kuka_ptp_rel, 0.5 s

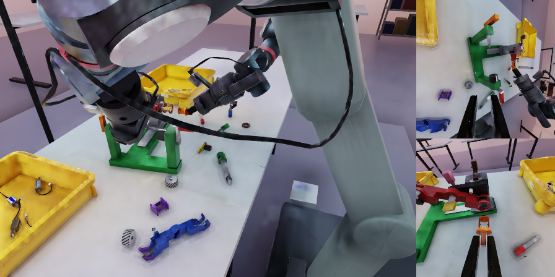R joints -34 -45 74 -120 35 73 10, 309 -105 94, 80 13 -58, 6 -99 -13, 9. L joints -15 99 -27 -128 100 24 59, 286 217 206, 26 -56 -79, 1 -81 58, 20. Camera -87 676 538, 33 -77 -54, -92 -39 -1

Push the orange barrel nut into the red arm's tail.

R: PTP_REL {A1 -1.86, A2 -0.72, A3 2.07, A4 4.76, A5 6.55, A6 -4.04, A7 -0.08}
R: GRIP(0.0)
L: GRIP(20.2)
